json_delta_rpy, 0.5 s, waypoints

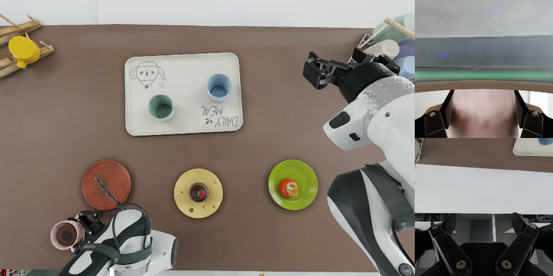R 674 -252 357, 74 8 -67, -9 100 2, 87. L 266 403 36, 9 95 -31, -100 9 0, 69. Camera 443 -1 862, 12 -1 -99, 0 -100 1

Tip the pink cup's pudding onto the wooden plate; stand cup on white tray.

{"right": {"position": {"x": -0.2, "y": -0.1, "z": 0.1}, "grip": 1.00}, "left": {"position": {"x": 18.0, "y": -8.4, "z": 30.5}, "rotation": {"roll": -2.9, "pitch": -6.5, "yaw": -0.6}, "grip": 0.33}}
